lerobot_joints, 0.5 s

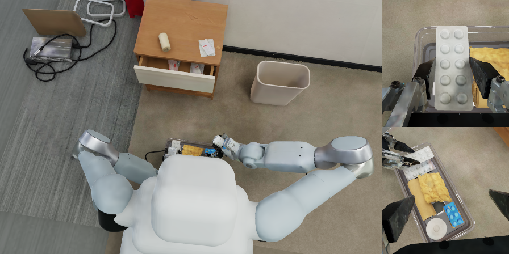R joints 21 37 -108 118 65 -10 15, 332 -67 235, 29 53 -80, 90 -43 4, 94. L joints 19 -55 94 -101 -83 -30 -66, 322 113 95, 66 -4 -75, -5 -100 1, 43. Camera -5 9 1549, 30 2 -95, 10 -100 1
{"right_j1.pos": 21.4, "right_j2.pos": 37.5, "right_j3.pos": -107.8, "right_j4.pos": 118.0, "right_j5.pos": 65.3, "right_j6.pos": -9.6, "right_j7.pos": 14.5, "right_grip.pos": 92, "left_j1.pos": 18.7, "left_j2.pos": -54.6, "left_j3.pos": 93.6, "left_j4.pos": -101.3, "left_j5.pos": -83.5, "left_j6.pos": -30.2, "left_j7.pos": -66.0, "left_grip.pos": 42}

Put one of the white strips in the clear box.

{"right_j1.pos": 21.4, "right_j2.pos": 37.5, "right_j3.pos": -107.8, "right_j4.pos": 118.0, "right_j5.pos": 65.3, "right_j6.pos": -9.6, "right_j7.pos": 14.5, "right_grip.pos": 92, "left_j1.pos": 25.9, "left_j2.pos": -56.5, "left_j3.pos": 88.3, "left_j4.pos": -92.3, "left_j5.pos": -82.3, "left_j6.pos": -29.3, "left_j7.pos": -61.0, "left_grip.pos": 55}
